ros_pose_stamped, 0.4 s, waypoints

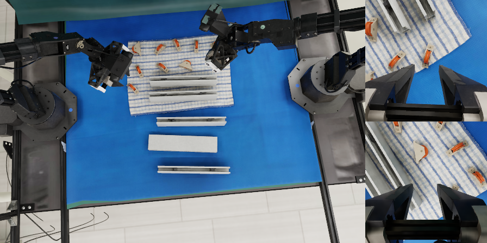R 105 -97 131, 21 43 -88, 81 -58 -9, 33. L 61 188 106, -18 -37 -91, -83 55 -6, 33. Camera -284 25 959, 21 -1 -98, -10 -100 -1
right_pose: {position: {x: 0.1046, y: -0.0972, z: 0.1314}, orientation: {x: -0.866, y: -0.435, z: -0.195, w: 0.152}}
right_gripper: {position: 0.0326}
left_pose: {position: {x: 0.0613, y: 0.1878, z: 0.1063}, orientation: {x: 0.456, y: -0.864, z: 0.124, w: 0.172}}
left_gripper: {position: 0.0331}

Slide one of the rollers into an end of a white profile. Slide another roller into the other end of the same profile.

right_pose: {position: {x: 0.1859, y: -0.0138, z: 0.0905}, orientation: {x: -0.958, y: -0.201, z: -0.199, w: 0.051}}
right_gripper: {position: 0.0318}
left_pose: {position: {x: 0.0726, y: 0.1896, z: 0.0707}, orientation: {x: 0.330, y: -0.922, z: 0.064, w: 0.192}}
left_gripper: {position: 0.0320}
